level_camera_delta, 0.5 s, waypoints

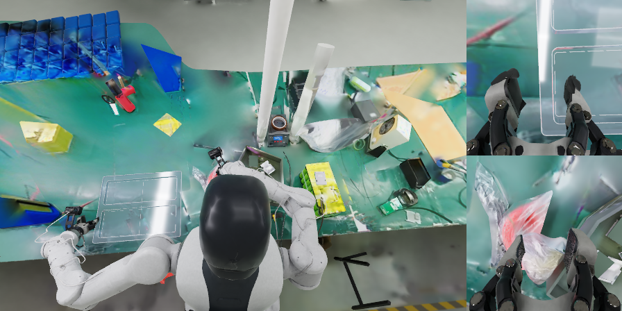R -66 1183 459, -25 87 43, 87 0 50, 56. L -758 1248 195, -3 79 61, 100 0 5, 56. Camera 1330, -1 91 41, 100 1 0

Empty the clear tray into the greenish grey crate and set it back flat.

done
